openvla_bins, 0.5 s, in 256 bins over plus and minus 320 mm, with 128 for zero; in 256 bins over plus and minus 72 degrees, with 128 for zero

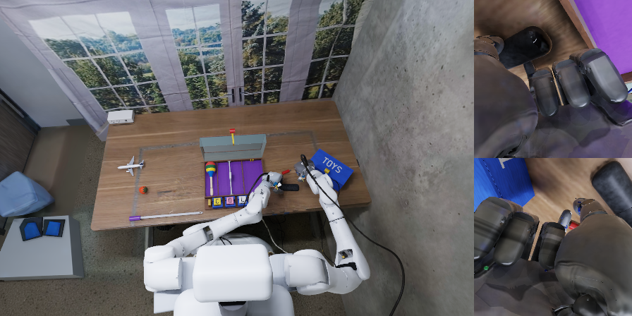R 330 100 1436, 18 50 85, -3 86 -50, 10, tips -39 -157 237, -38 -172 237, -15 -141 140, 8 -146 132, 23 -149 128. L 238 158 1462, 24 49 84, 0 -86 50, 36, tips -63 138 232, -64 184 233, -27 144 136, -6 144 133, 13 147 129. Camera 1353, 0 -51 -86

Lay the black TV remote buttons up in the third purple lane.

122 123 98 125 92 141 77 127 130 129 127 125 129 128 128 128 128 128 128 128 128 128 123 119 105 130 142 117 0 128 128 128 128 128 128 128 128 128 128 128 128 128 128 128
